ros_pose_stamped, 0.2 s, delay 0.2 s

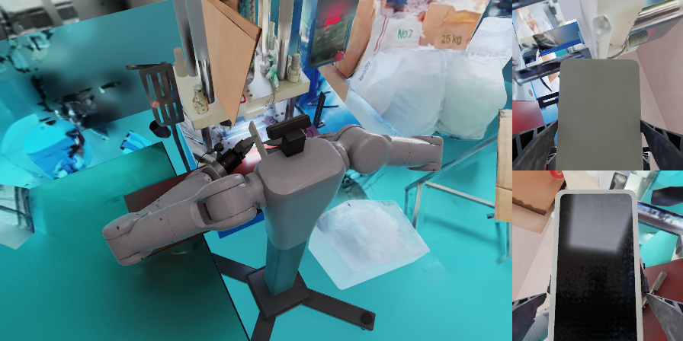R 254 -26 205, 34 93 12, 34 0 -94, 82. L 282 -8 216, 31 -94 12, -35 1 94, 69. Camera -396 307 1159, 50 -24 -83, -43 -90 0
right_pose: {position: {x: 0.2537, y: -0.0263, z: 0.2050}, orientation: {x: -0.664, y: 0.008, z: -0.248, w: 0.706}}
right_gripper: {position: 0.0822}
left_pose: {position: {x: 0.2819, y: -0.0080, z: 0.2157}, orientation: {x: 0.662, y: -0.006, z: 0.237, w: 0.711}}
left_gripper: {position: 0.0693}

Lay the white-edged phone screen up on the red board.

right_pose: {position: {x: 0.2531, y: -0.0253, z: 0.2048}, orientation: {x: -0.664, y: 0.001, z: -0.246, w: 0.706}}
right_gripper: {position: 0.0558}
left_pose: {position: {x: 0.2818, y: -0.0081, z: 0.2157}, orientation: {x: 0.662, y: -0.006, z: 0.238, w: 0.711}}
left_gripper: {position: 0.0556}
